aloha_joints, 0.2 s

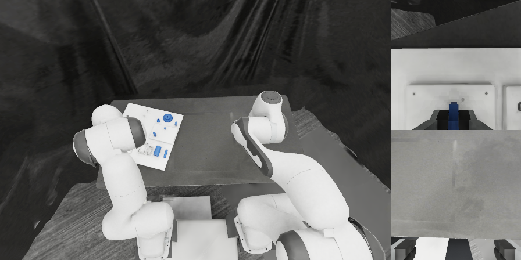R joints 1 -39 0 -158 1 120 46, 334 -243 316, 2 1 -100, -1 -100 -1, 78. L joints 5 30 15 -129 -19 157 11, 494 455 46, 1 1 -100, 94 -34 0, 8. Camera -95 38 1197, 47 -3 -88, -7 -100 -1
[0.091, 0.523, 0.270, -2.246, -0.330, 2.741, 0.184, 0.10, 0.013, -0.674, 0.003, -2.751, 0.017, 2.093, 0.802, 1.00]

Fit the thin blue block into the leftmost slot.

[0.041, 0.490, 0.308, -2.245, -0.329, 2.689, 0.061, 0.00, 0.013, -0.674, 0.003, -2.751, 0.017, 2.093, 0.802, 1.00]
